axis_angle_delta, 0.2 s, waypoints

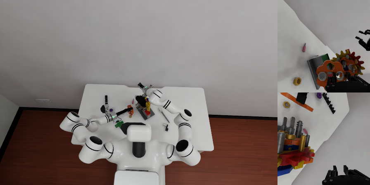R 543 15 262, 65 33 -69, 42 59 69, 23. L 382 90 165, 54 -77 -35, -4 -45 89, 35. Camera -157 -18 1373, 50 3 -87, 4 -100 -2

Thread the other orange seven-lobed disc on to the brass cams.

right position: 0.0 0.0 0.0; rotation: 0.28 0.66 -0.70 0.1; gripper: 2.3
left position: -0.4 -0.9 1.1; rotation: -0.97 0.07 0.21 9.9; gripper: 0.0
